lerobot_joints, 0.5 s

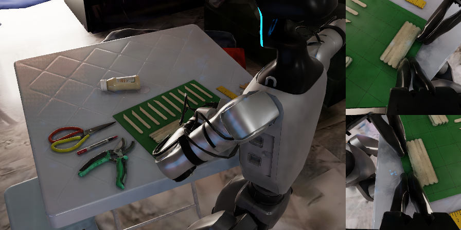R joints 18 -91 39 -38 38 5 6, 126 -125 12, 31 57 -76, 87 -50 -2, 0. L joints -42 29 -71 -31 -67 56 30, 147 -63 11, 19 -59 -78, -95 -30 0, 0. Camera -216 632 746, 48 -60 -65, -78 -62 0
{"right_j1.pos": 18.1, "right_j2.pos": -90.6, "right_j3.pos": 38.8, "right_j4.pos": -37.8, "right_j5.pos": 38.1, "right_j6.pos": 4.7, "right_j7.pos": 5.5, "right_grip.pos": 0, "left_j1.pos": -41.8, "left_j2.pos": 28.9, "left_j3.pos": -71.3, "left_j4.pos": -30.7, "left_j5.pos": -67.1, "left_j6.pos": 55.9, "left_j7.pos": 30.1, "left_grip.pos": 0}

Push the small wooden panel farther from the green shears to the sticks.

{"right_j1.pos": 9.6, "right_j2.pos": -87.0, "right_j3.pos": 37.4, "right_j4.pos": -33.3, "right_j5.pos": 41.5, "right_j6.pos": 10.1, "right_j7.pos": 12.8, "right_grip.pos": 0, "left_j1.pos": -46.4, "left_j2.pos": 28.5, "left_j3.pos": -70.2, "left_j4.pos": -23.5, "left_j5.pos": -65.0, "left_j6.pos": 53.0, "left_j7.pos": 21.5, "left_grip.pos": 0}
